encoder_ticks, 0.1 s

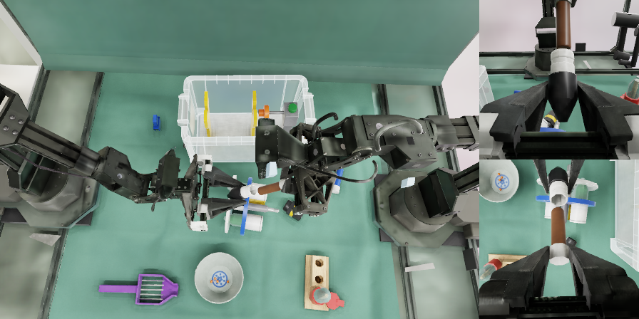R joints 10 -10 -1 -3 79 8, -51 -92 297, 0 36 -93, 100 3 1, 19. L joints -11 4 45 -13 -51 9, -51 -9 222, 1 -100 2, -100 -1 0, 26. Camera -281 -12 924, 40 1 -92, 5 -100 1
2165,1939,2042,2013,2946,2138,19,1923,2092,2562,1895,1471,2148,26

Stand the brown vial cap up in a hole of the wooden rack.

2221,1961,2075,2020,3025,2167,0,1923,2092,2562,1895,1471,2148,0
